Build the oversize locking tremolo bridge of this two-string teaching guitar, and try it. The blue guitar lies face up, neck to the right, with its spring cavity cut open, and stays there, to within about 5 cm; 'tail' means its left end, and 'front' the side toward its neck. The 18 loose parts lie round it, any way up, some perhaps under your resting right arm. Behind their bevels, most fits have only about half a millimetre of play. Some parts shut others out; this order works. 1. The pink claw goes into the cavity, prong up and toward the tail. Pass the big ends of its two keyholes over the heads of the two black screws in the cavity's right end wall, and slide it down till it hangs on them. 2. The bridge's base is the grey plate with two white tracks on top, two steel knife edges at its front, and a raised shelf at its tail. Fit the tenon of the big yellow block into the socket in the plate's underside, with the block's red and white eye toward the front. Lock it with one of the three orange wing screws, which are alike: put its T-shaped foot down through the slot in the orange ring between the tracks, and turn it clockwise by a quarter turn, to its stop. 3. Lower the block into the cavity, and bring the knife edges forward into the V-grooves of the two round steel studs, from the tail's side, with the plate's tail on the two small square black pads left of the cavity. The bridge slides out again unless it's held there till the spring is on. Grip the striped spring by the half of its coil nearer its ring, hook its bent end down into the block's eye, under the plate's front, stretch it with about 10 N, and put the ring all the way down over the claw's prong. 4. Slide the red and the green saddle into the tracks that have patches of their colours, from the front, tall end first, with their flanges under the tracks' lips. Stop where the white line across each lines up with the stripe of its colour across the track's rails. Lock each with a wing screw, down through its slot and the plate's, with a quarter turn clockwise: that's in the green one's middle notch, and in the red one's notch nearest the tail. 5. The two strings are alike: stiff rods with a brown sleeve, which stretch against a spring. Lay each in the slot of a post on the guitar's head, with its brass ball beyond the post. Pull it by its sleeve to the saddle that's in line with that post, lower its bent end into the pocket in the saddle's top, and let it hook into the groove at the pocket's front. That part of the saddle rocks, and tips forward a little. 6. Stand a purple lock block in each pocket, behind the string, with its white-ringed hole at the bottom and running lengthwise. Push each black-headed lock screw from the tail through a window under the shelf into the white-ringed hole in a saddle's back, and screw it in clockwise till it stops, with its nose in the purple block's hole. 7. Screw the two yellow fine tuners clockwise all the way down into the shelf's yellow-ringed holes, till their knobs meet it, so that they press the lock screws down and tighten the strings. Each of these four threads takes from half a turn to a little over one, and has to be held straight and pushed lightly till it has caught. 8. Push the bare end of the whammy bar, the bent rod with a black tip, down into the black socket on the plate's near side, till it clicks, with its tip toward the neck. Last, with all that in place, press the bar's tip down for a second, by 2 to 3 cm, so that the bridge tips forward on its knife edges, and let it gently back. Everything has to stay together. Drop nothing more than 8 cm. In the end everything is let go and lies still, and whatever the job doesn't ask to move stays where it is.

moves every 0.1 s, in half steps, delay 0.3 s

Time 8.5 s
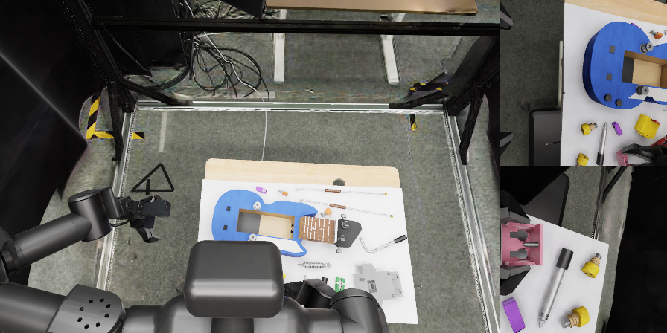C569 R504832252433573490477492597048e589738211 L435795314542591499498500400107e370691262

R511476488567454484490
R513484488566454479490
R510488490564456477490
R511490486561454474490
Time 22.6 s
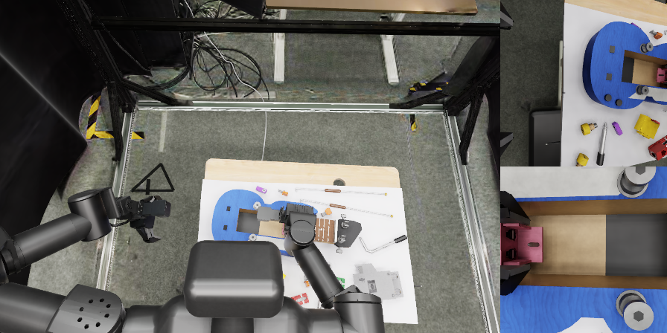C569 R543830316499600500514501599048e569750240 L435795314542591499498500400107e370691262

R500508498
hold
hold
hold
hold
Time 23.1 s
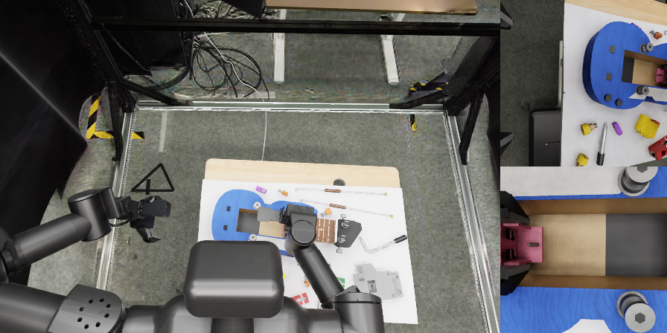C569 R543831316498600500514500599048e569750240 L435795314542591499498500400107e370691262

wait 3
R500504498500500502514
hold
hold
R495502497500500500493
R495502497500500500491
R495502495500500502493
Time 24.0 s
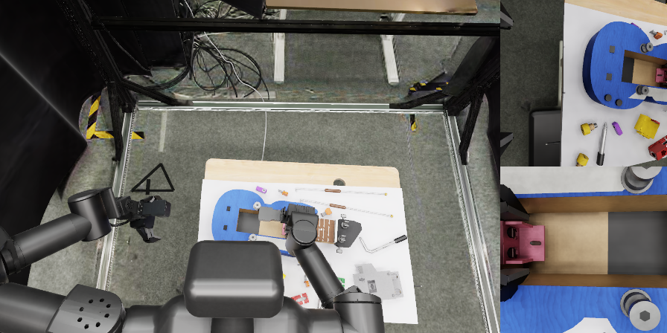C569 R544831317498600500514500599060e570750240 L435795314542591499498500400107e370691262

R495502495
R495500497
R494500499
R496500499
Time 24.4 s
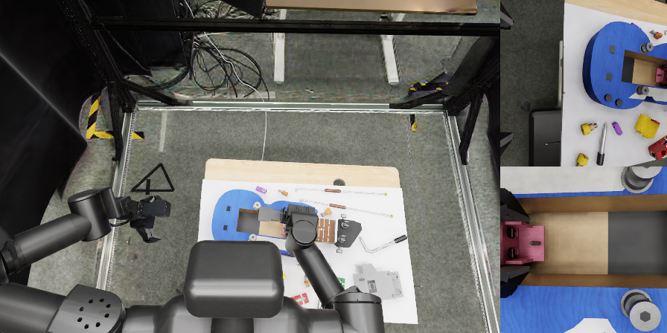C569 R544831317498600501514500599051e570750240 L435795314542591499498500400107e370691262

R497500497
R495500497
R495500497
R495500497
R497500497
R497500497
R496500499
R496500499
R496500499
R496500499
R496500499
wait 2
R498482500
R498464500
R503440497502498498500
R504426491503496497500
R486446452515470487500e555486461
R468472411525444477500e568478431
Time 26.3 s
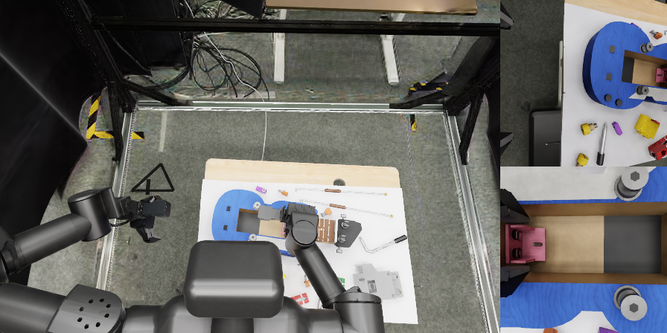C569 R543826316497600500514500599051e571750239 L435795314542591499498500400107e370691262

R455498374521432470515
R452506371522430466516
R452518371518432463540
R450528371515434460540
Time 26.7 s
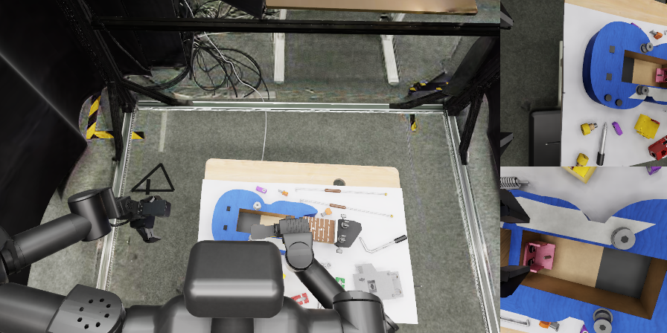C569 R538815303511598518480485597055e581746229 L435795314542591499498500400107e370691262

R453538375512438455529
R455544376508442453511
R462538402506456462500
R471530426504468472500
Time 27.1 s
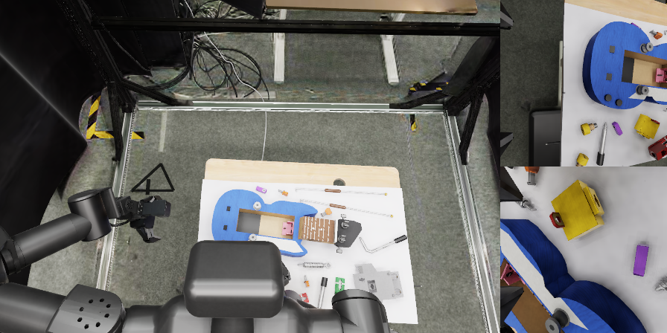C569 R530819280527587541433486573102e583744218 L435795314542591499498500400107e370691262

R488514463501484486500
R495506485
hold
hold
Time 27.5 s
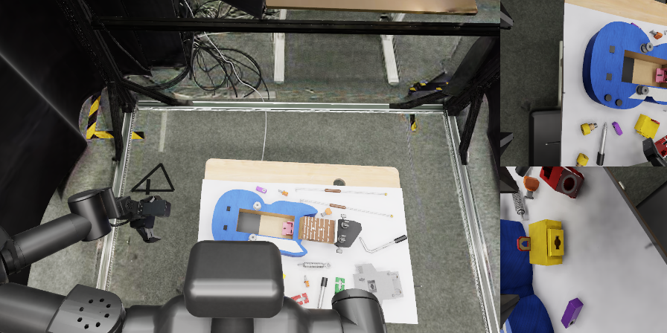C569 R524825265533579551416500554104e578745214 L435795314542591499498500400107e370691262

R503514505502500500492
R508526512502500500492
R513534517500500500482
R512532521500500500486
R511526517502500500491
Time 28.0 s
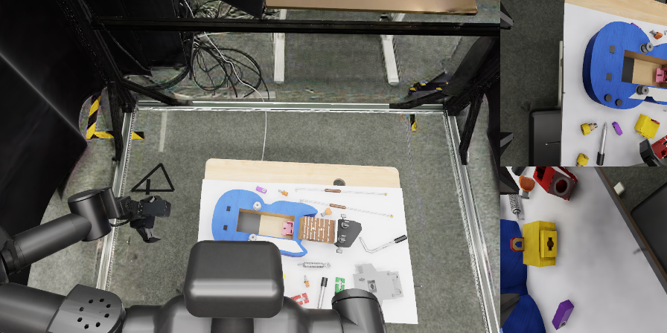C569 R524828265533579551416500553098e577745214 L435795314542591499498500400107e370691262

R507522514
R505512507
R504508509
R504510511
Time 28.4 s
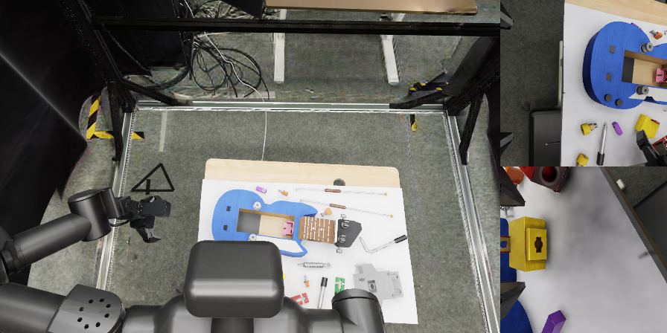C569 R526834268532579552415500553085e576746215 L435795314542591499498500400107e370691262

R505512513
R506510511
R506510511
R504510509
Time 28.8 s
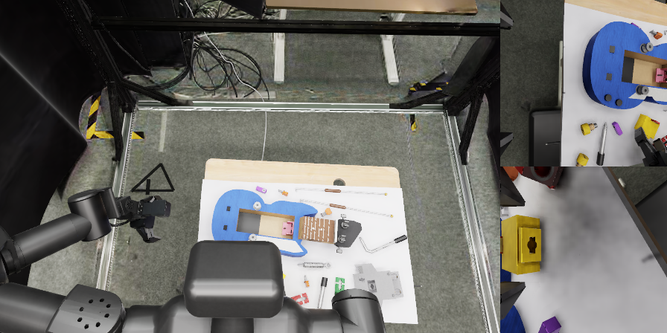C569 R527836270532579552415500553085e575746216 L435795314542591499498500400107e370691262

R503504507500500500460
R501500504500500500460
R501498504502500500460
R501498504502500500460
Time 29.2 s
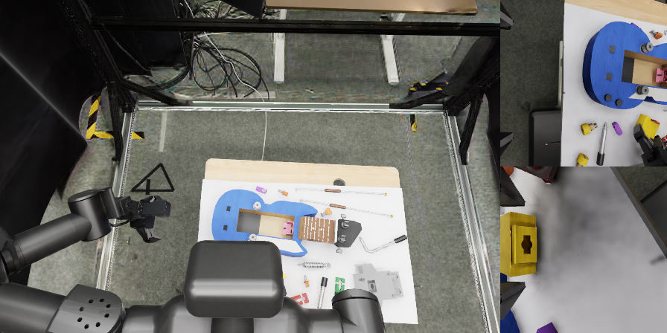C569 R528838271532579552415500553074e574747217 L435795314542591499498500400107e370691262

R502500502500500500460
R502500502500500500460
R503498503
R503498503
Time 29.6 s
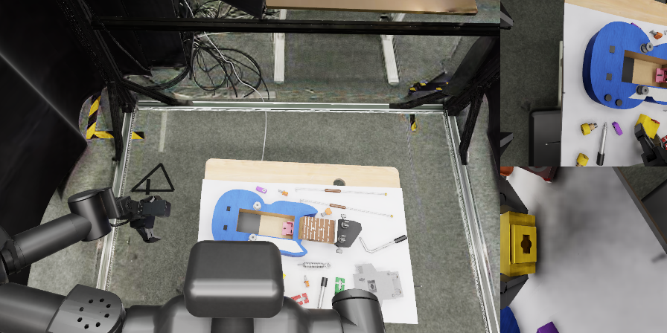C569 R528838271532580552415499553068e574747217 L435795314542591499498500400107e370691262

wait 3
R500480502
R499462504
R480436526497510524490
R463418549492522547490
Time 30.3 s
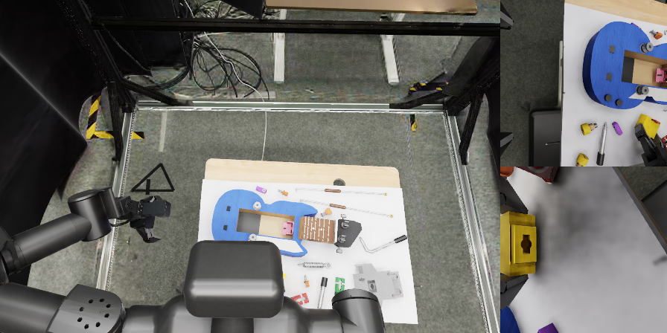C569 R528836271532579551415500553068e576746217 L435795314542591499498500400107e370691262

R456404572493528562490
R475442548498516538490
R497478522502504509490
hold
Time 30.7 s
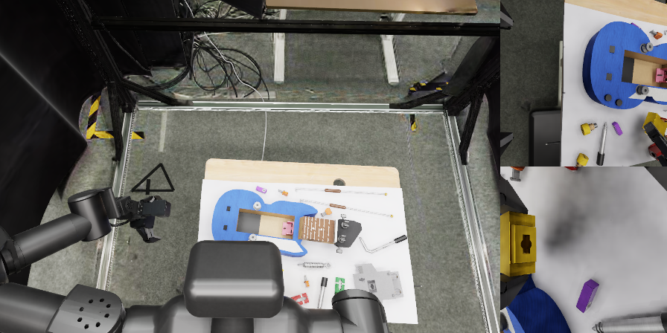C569 R521822279513589543426480565068e582744218 L435795314542591499498500400107e370691262

hold
hold
hold
R493480515493500503490
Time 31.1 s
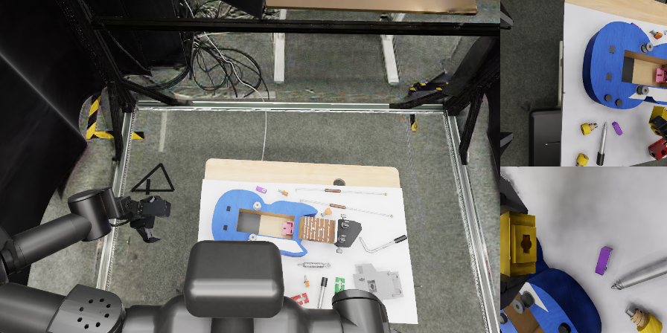C569 R521819281511589543428477566068e585743220 L435795314542591499498500400107e370691262

R493480515493500503490
R498486518
hold
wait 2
Re502500509 Le500500500
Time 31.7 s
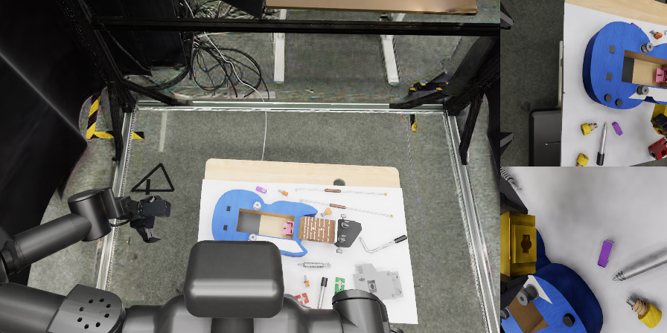C569 R520816283510591541429478566068e586743222 L435795314542591499498500400107e370691262

Re506500518 Le500500500
Re507502524 Le500500500
hold
hold
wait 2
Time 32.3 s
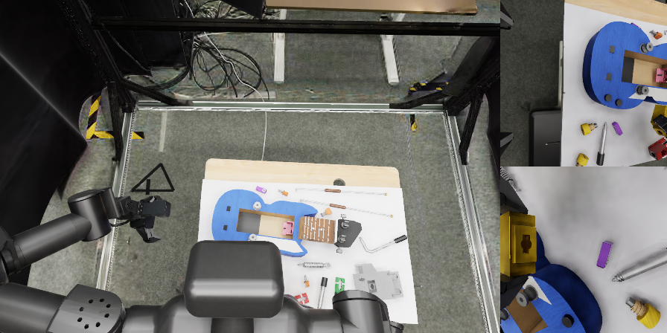C569 R520816283510591541428478566068e587743224 L435795314542591499498500400107e370691262

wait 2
R500502502e498500502
R496502501e499502504
R489504504499498504490e500502508
R481504504496496507490e501502515
R478504508494494509490e504500519
R476506509494492511490e505500524
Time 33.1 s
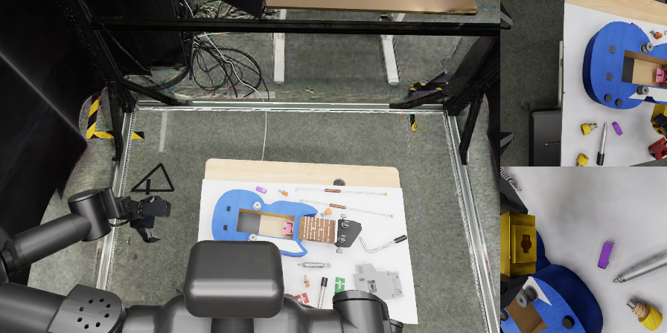C569 R519817283509591540429478566068e587744226 L435795314542591499498500400107e370691262

R473506511495494513490e506500528
R469506510493492515490e507500532
R467506509491492514490e507498536
R467504511490492516490e508498541
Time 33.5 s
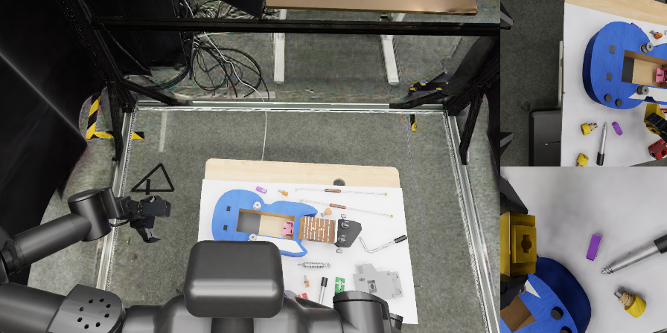C569 R514819284500594535428475565068e588744230 L435795314542591499498500400107e370691262

R465502511490492518490e509496543
R465500511490492518490e509494545
R500500500500500500490
R500500500500500500490
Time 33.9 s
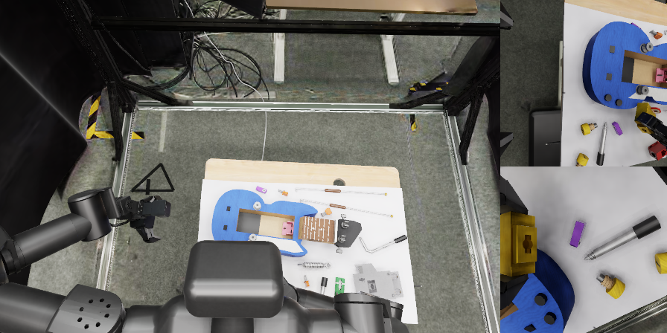C569 R508820284488595528428473564068e589743236 L435795314542591499498500400107e370691262

R491504484495498505490
R494500499
hold
hold
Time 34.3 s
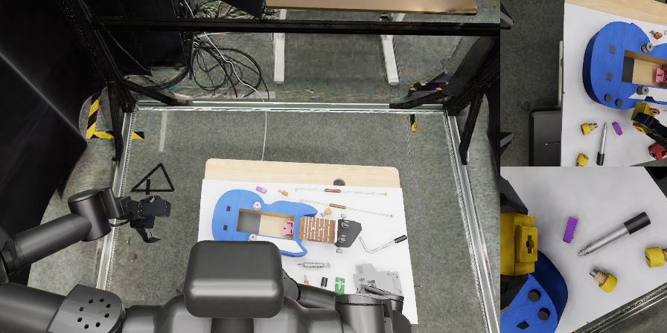C569 R506821284483596524428472564068e590743240 L435795314542591499498500400107e370691262

hold
R498484500
R498468500
R496456507498504508490
R494450517495508513490
R492454529493514523490
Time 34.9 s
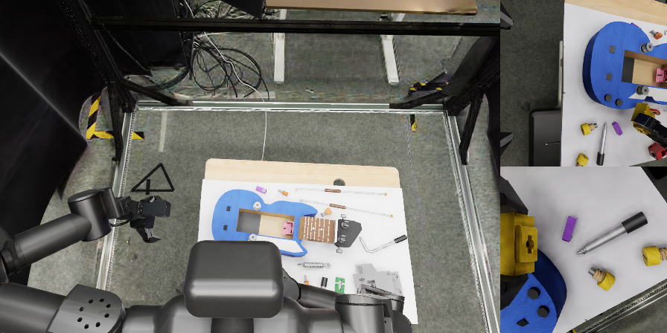C569 R506819284483596524428472563068e591742240 L435795314542591499498500400107e370691262

R488462536494518529490
R494466538493520531490
R490468535491520531490
R492468537491520531490
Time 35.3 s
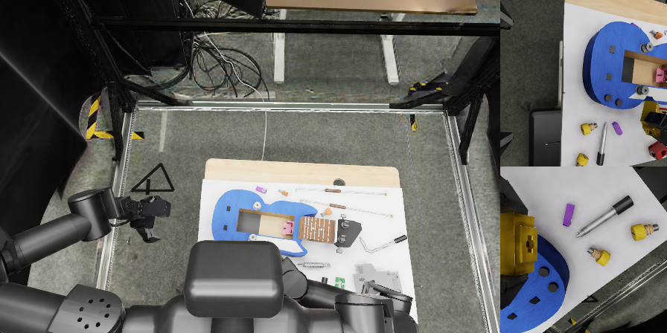C569 R503809289470593522439464571068e594740240 L435795314542591499498500400107e370691262

R490468537491520531490
R492476535489518530490
R490482535487516530490
R496492538485516530490
